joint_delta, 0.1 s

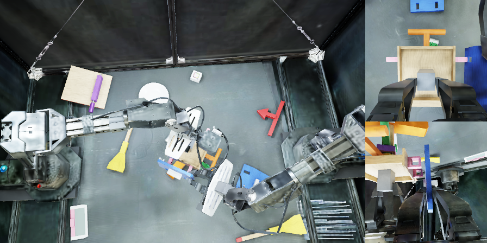R joints 26 -1 21 -51 52 -95, -70 -24 205, 35 63 -69, -87 50 1, 8. L joints 7 19 -16 -8 73 36, 35 -27 186, -13 -23 -96, -87 49 0, 28. Camera -160 -4 981, 32 -1 -95, -7 -100 -1

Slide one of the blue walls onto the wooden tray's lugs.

R497495505501497497492 L500500500500500500472
